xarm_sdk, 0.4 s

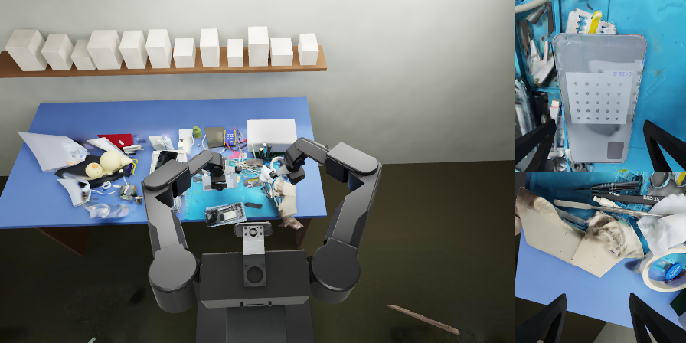R 489 -179 110, 0 0 -100, 92 39 0, 61. L 537 139 26, 7 0 -100, -100 -7 -7, 89. Camera -186 13 1287, 52 -3 -85, -5 -100 1
right.set_servo_cartesian([489.3, -178.8, 109.9, -179.9, 0.1, 112.7])
right.set_gripper_position(515)
left.set_servo_cartesian([537.2, 138.6, 26.2, -176.3, -0.3, -85.9])
left.set_gripper_position(753)

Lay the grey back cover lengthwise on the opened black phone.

right.set_servo_cartesian([489.2, -178.8, 109.9, -179.8, 0.1, 112.7])
right.set_gripper_position(519)
left.set_servo_cartesian([536.7, 136.2, 15.3, -176.2, -0.1, -85.8])
left.set_gripper_position(757)
